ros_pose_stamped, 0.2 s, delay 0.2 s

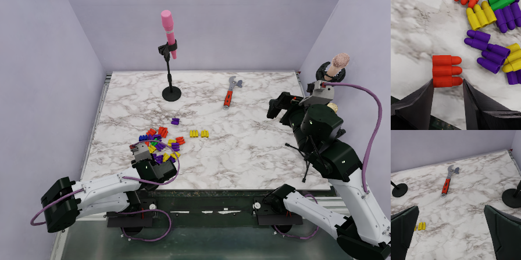R 242 -251 403, 99 -4 -15, -7 -98 -18, 87. L 153 253 63, 68 36 -64, 43 -90 -5, 36. Camera -174 46 947, 51 -1 -86, -1 -100 0
right_pose: {position: {x: 0.2424, y: -0.2506, z: 0.4032}, orientation: {x: -0.754, y: 0.086, z: -0.649, w: 0.046}}
right_gripper: {position: 0.0870}
left_pose: {position: {x: 0.1531, y: 0.2532, z: 0.0631}, orientation: {x: -0.885, y: -0.186, z: -0.411, w: 0.116}}
left_gripper: {position: 0.0358}

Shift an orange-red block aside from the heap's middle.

right_pose: {position: {x: 0.2423, y: -0.2507, z: 0.4034}, orientation: {x: -0.754, y: 0.086, z: -0.650, w: 0.046}}
left_pose: {position: {x: 0.1541, y: 0.2581, z: 0.0427}, orientation: {x: -0.864, y: -0.203, z: -0.447, w: 0.107}}
left_gripper: {position: 0.0206}
